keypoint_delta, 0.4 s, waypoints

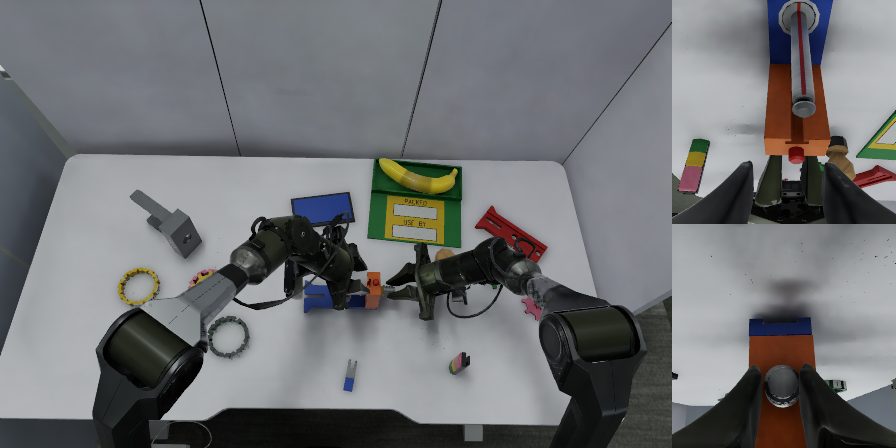R 129 895 319, -71 71 0, -1 -1 -100, 20. L 61 821 314, 57 82 1, -1 0 100, 38. Camera 952, 2 89 46, 100 -2 0

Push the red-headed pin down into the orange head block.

R500500500500500481500500520 L510501507501500493499500502
